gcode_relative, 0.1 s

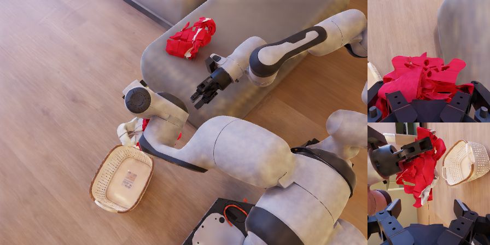R 529 39 443, 16 94 -31, -6 -31 -95, 84. L 657 138 382, 27 -30 -91, -17 -95 26, 10. Camera 284 387 1200, 27 -31 -91, -76 -65 0

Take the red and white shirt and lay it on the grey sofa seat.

T1 G91 G1 X2.1 Y12.6 Z-3.4
T2 G91 G1 X1.7 Y-0.3 Z0.8 A-0.1 B-0.1 C-0.1 S0.3
